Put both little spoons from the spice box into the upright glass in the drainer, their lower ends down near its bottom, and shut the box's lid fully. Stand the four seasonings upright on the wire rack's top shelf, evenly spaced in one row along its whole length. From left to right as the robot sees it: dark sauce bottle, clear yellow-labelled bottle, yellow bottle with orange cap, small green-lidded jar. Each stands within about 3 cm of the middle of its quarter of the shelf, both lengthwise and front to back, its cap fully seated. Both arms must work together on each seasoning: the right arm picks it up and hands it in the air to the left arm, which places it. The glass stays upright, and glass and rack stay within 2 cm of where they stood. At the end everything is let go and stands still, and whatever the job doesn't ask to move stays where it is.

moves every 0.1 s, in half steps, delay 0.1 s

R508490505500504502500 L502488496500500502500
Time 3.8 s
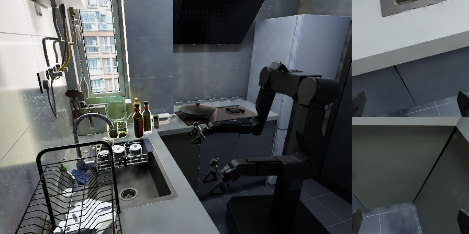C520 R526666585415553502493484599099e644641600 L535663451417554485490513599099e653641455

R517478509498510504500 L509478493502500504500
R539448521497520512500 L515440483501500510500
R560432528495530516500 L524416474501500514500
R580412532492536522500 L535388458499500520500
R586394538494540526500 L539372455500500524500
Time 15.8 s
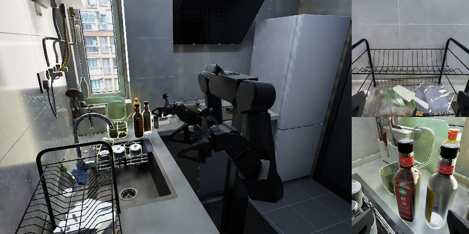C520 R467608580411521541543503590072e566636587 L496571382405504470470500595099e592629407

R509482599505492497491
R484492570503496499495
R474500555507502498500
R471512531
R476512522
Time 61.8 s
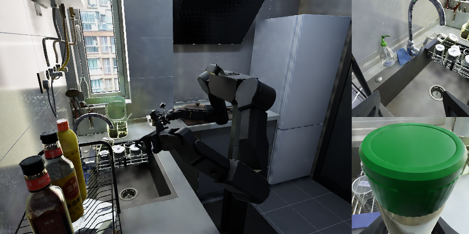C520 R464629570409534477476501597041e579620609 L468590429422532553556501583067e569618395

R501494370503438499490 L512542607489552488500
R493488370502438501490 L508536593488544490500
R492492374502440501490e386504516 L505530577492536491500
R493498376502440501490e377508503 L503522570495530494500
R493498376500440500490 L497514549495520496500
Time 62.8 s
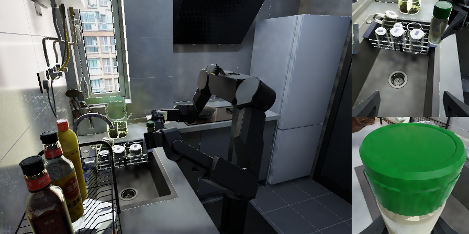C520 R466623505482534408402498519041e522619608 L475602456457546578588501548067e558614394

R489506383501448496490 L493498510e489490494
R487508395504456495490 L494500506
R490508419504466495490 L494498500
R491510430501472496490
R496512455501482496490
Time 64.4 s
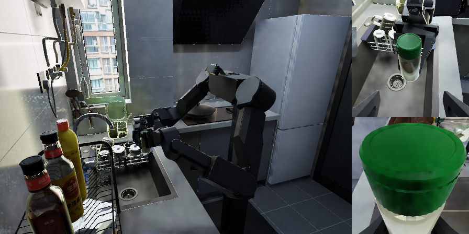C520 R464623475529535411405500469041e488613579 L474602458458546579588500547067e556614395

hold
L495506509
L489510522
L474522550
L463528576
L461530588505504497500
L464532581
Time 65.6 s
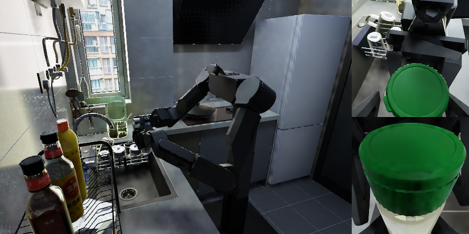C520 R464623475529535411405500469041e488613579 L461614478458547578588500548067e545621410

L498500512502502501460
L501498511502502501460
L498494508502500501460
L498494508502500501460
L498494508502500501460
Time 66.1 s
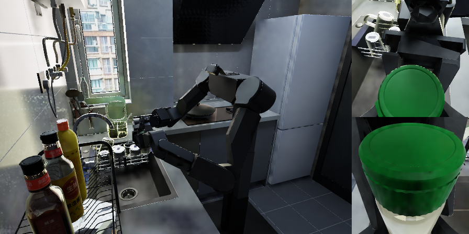C520 R463623475529535411405501470041e488613579 L461615479459547578588500547042e544622411

R503498503499500502535 L498494508
R503498503499500502535 L498494508
R501494503497500501531 L500496506
R496500505500502500511
R490502518 L502502494
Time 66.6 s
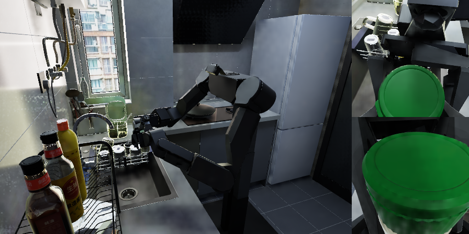C520 R465622475530535411405500468074e488612580 L461614481459546579588499547042e544622412

R486500531 L502502494
R474496567501506498500 L507498485
R460496600503510497500 L512496475
R453502628506534487496 L519486441500490500490
R460510632506556475500 L523470415499482502490
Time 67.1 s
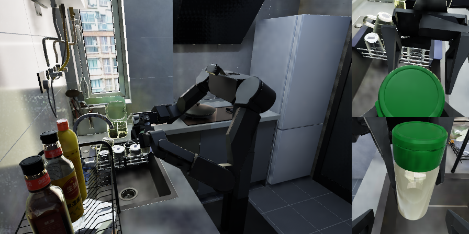C520 R460620487526533409404502473074e491609589 L462614478458547578588499548042e545621410

R485520638507560471492 L514446391499466502490
R490514629503558472495 L506440382500454500490
R488498624498558474493 L503426385501452504490
R483498627496562473500 L502424383501450504490
R487502628494560473493 L500428382499448504490
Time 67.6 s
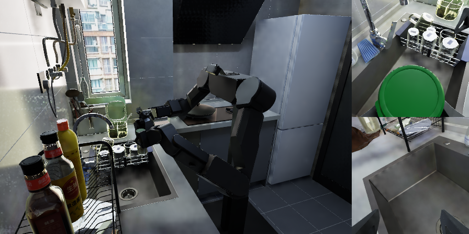C520 R452622518483532407408529527062e513606616 L461599450434547558565499576042e554618401

R488502624491558474495 L500426382499448504490
R483500625491560476492 L499422384499450504490
R485500625489560475495 L495414383496450505490e497456457
R486500624484560478493 L485410382496450507490e486444451
R482498622483560480500 L477420381492450504490
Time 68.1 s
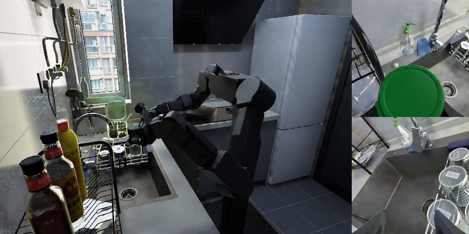C520 R446623549442531424445554564049e536599630 L458583419414547520522498597042e555614395

R480500624481560481493 L442446404499460502490
R480498622476562484495 L409470416503468499490
R484504623473562485492 L381502437504476495490e424448501
R484502623472562489495 L367518456504484495490e421448511
R479502626473562492493 L377532463502488492490
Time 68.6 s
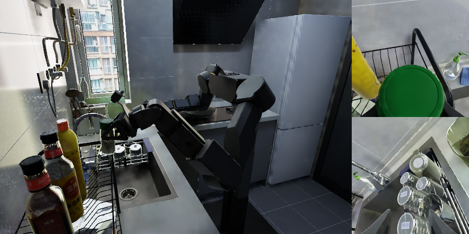C520 R440623580414530458493574567037e551603629 L440569396410543490490501599042e542601391

R476502629473560493495 L386534468504490493490
R466508621478548497495e501548463 L419552476502492492490
R452510617483540501500e481542467 L443568482502494492490
R453518596489526501500 L473582493502498494490
R459524577494514498500 L491586503502500494490
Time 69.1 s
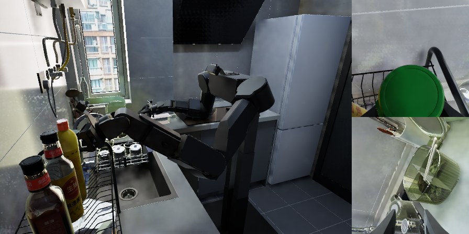C520 R433625606404528490519585549029e555613622 L419577389411543484483501598042e530594395

R472522556497508497500 L503576505
R479512541499506497500 L504570508502502494490
R486500525 L502550507
R489496515 L500542506
R493494510 L502536507
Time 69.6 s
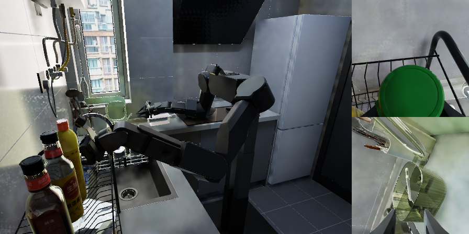C520 R429629615404529494523586545029e552614622 L418586389411543484483500598042e532598397

R493494508 L502532507500500494490
R493494508 L501526509500502494518
R493494508 L503522509501502496518
R494494506 L501520509501502496517
R497496503 L503520509
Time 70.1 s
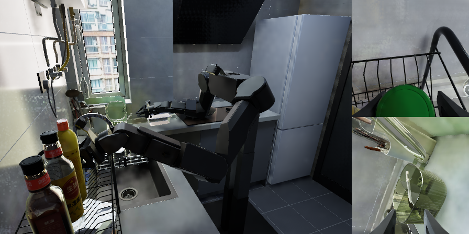C520 R428628616404528494523586546029e551613622 L418588389411544484483501598056e532598397

L502520507
L502520507
L502520507
L502520507
L502518507
L503514505
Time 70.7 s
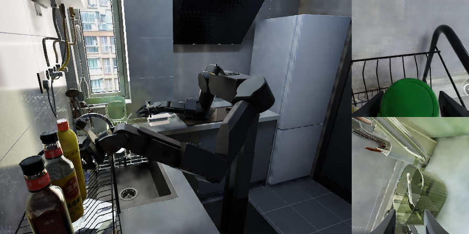C520 R428628616404528494523586546029e551613622 L418589389412544484483501599058e532599397

L501508504
hold
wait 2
R487502500 L511494504
R473506498 L522488505
R449512496500498500500 L546468506
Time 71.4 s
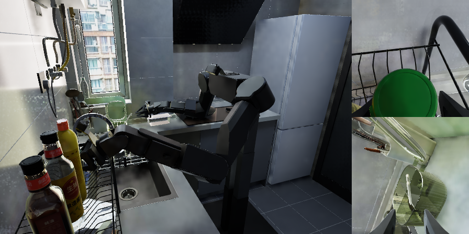C520 R426629616404528495523586545029e549613622 L419591391413547485484501599058e533600397

R435518494 L566448504
R437522501 L568440496498498508500
R446524500 L561440494500498508500
R464522501 L544456495500498506500
R475516500 L530466493498498506500
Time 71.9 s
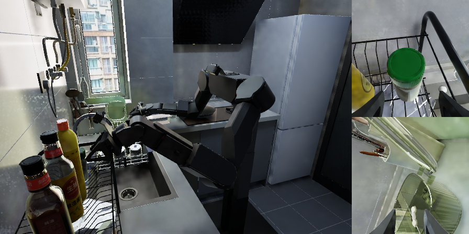C520 R413631615404528493522587545029e536614619 L431584395413547486485500599058e539603394

R489510501503498499472 L517480486
R496506499503498499472 L511484485
R500504500503500499486 L508488482
L508488482
L508488482
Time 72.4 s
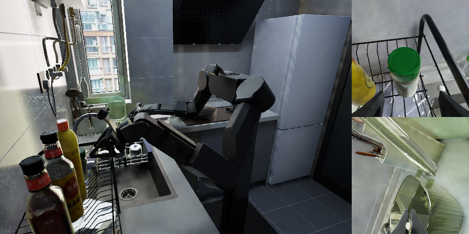C520 R410633615404528493522586545002e533614619 L433583396413547487485501599058e541603394

L508488482
L506492487
L503496497
hold
hold
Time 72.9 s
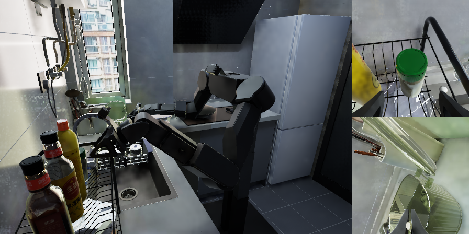C520 R410633615404529493523586546002e533614619 L434581394412546485484501599058e542603393

hold
R500484500 L512498502
R500470500 L526494504500502500500
R498430499 L560488509499506504500
R499398497 L587480509498506506500
R498374493502496507499 L618472504494498519500
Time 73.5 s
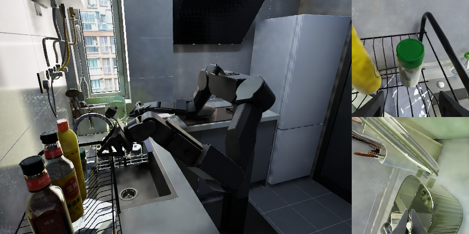C520 R411628615405532494526585545002e533612620 L442581395412546488486499599058e548606392

R500372487502494507499 L632462500492490533500
R511406453505486506499 L639468498489484543500
R520434424509480505499e503496505 L635466490487476548500
R535472383515470500499e507506498 L620472492486478544500
R542490360515464500499 L607476494486480538500
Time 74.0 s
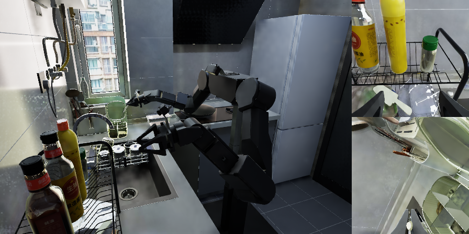C520 R412606607406531487520583553002e532605625 L473574391405515472472500596058e575618394

R546506347516462497499 L584482493490482531500
R550518356518464495499 L568486498492486525500
R542538385513470498499 L542492501495492515500
R533558414509476499499 L527496500497496510500
R522580457506488495499 L511498499500498506500e504514520
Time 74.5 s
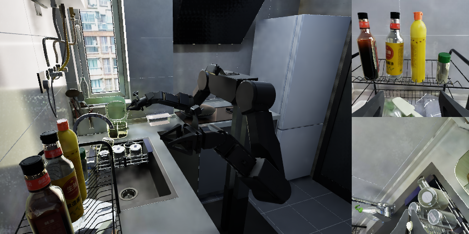C520 R420607576412533466502575566002e530605625 L491570389409491461460501592058e593625401

R517592480501496492499e524536478 L504502501e496514518
R511580499499502491499e523534480
R510560503498502493499
R509534505
R508526507
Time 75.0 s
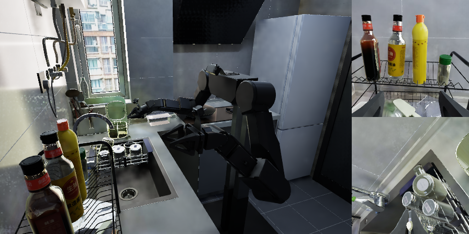C520 R422619571414534463500574567002e532610622 L492570389409490460460500592058e593626403

R509520505
R510520503
R510520503
R510520503
R505514504
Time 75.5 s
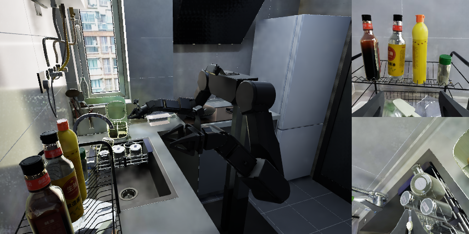C520 R422620572414535463501574568002e533610622 L492570389409490460460500591058e593626404

R501506503
hold
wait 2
R502516501
R503528499
R504562499
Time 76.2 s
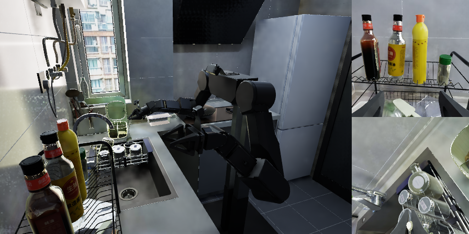C520 R423622572414535463501573568002e534611622 L492570389409490460460500591058e593626404

R505586497
R506598500498502493499
R505590504500502494499
R503566503
R501552503e505520483
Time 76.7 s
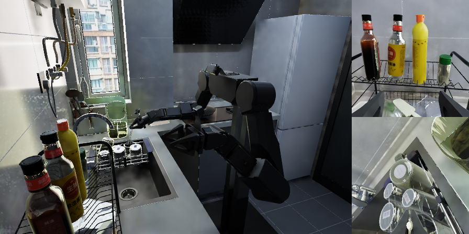C520 R423639572414535463501574568002e536615618 L492570389409490460460500591058e593626404

R502540501e505518485
R500530500
R499512502500500500527
R499504502500500500527
R501498498500500500520
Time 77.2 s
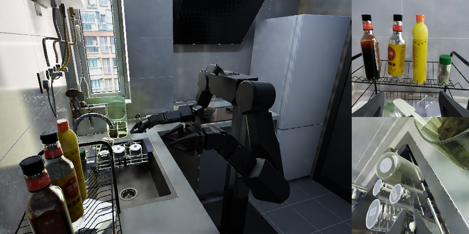C520 R424646572414536463502574568017e537618616 L492570389409490460460500591058e593626404

hold
hold
R501498496
hold
R511496504
R521490507
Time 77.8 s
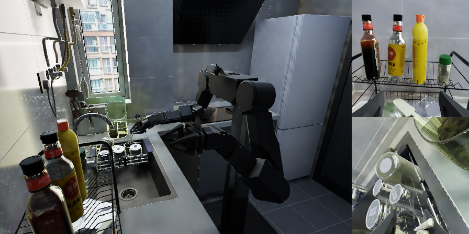C520 R424646572414536463502574568028e538618616 L492570389409490460460500591058e593626404

R545478518
R560462529
R547448551509502511500
R524438569517504518500
R492426592528508526500
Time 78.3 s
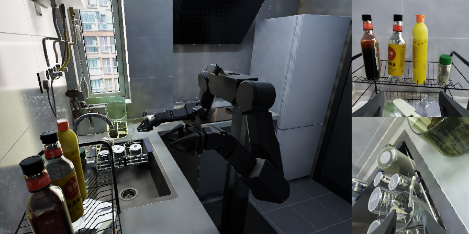C520 R435643579413535466502572569028e549613621 L492570389409490460459500591058e593626404

R478422608535510528500
R473424619538514527500
R472432628541518523500e505466525
R473440624540518519500e502470520
R471438623538518520500
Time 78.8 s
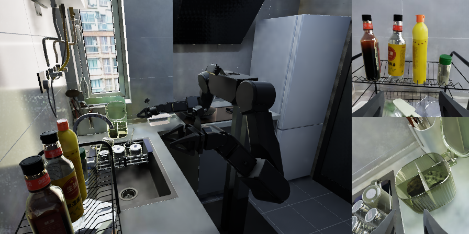C520 R431626605404522484496546589028e552604629 L492570389409490460459500591058e593626404

R465452611531514514505
R459466602523512507505
R459482582513510504500
R456482566505506504500
R462484540
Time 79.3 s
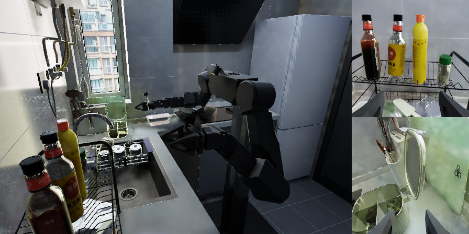C520 R424619627401516496501526596032e548597633 L492570389409490460459500591058e593626404

R471490531
R483490514e487504496
R487486507e491506495
R489482503
R491482503
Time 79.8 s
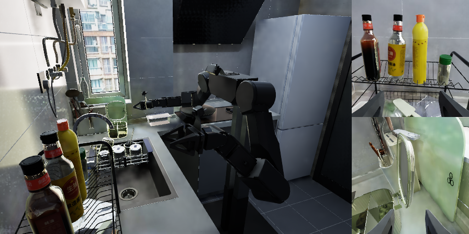C520 R421619632401516497501525597032e544596633 L492570389409490460459500591058e593626404

R491482503
R491482503
R493486502
R497494503
hold
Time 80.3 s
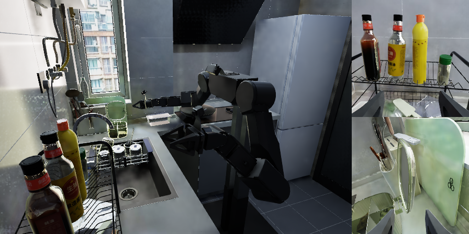C520 R420617632401515497501526597032e543596633 L492570389409490460459500591058e593626404

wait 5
R485502500
R473504500
R447510496
R430516497503500499500
R427510500
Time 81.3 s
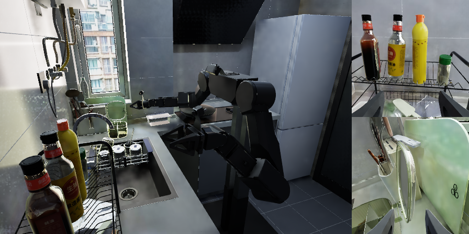C520 R412618631401514497501526597032e537597631 L492570389409490460460500591058e593626404

R436510505
R464512495511500497500
R488508486520500498500
R506502460532494498500
R513492439542490499500
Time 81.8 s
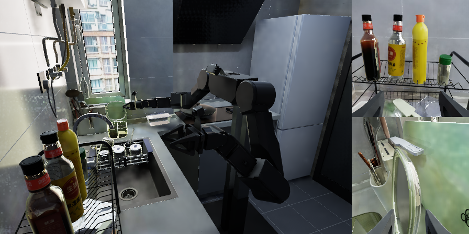C520 R401618631401514501503516599032e525597628 L492570389409490460459500591058e593626404

R519496426544486499500
R521506421542486499500
R520518423543488497500e508500502
R522522423545488496500
R523532428543488497500
